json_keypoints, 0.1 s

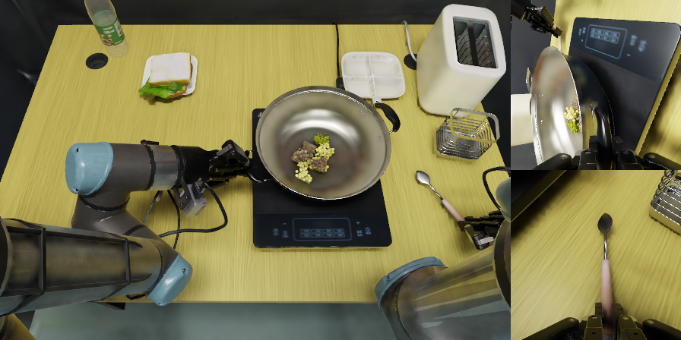R 323 -449 28, 39 22 -89, 49 -87 -1, 13. L 407 18 128, 32 -75 -58, -23 53 -82, 19. Camera 66 0 758, 47 0 -88, 0 -100 0
{"right": {"points": [275.4, -475.5, 134.7, 314.4, -433.9, 27.8, 330.7, -463.1, 27.6]}, "left": {"points": [368.8, 108.0, 197.5, 402.6, 28.3, 112.2, 411.4, 7.6, 143.8]}}

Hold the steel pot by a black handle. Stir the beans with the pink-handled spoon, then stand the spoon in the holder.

{"right": {"points": [275.2, -476.1, 159.8, 317.7, -440.8, 52.8, 327.4, -458.2, 52.7]}, "left": {"points": [368.9, 108.1, 197.4, 404.7, 23.3, 119.8, 409.3, 12.6, 136.2]}}
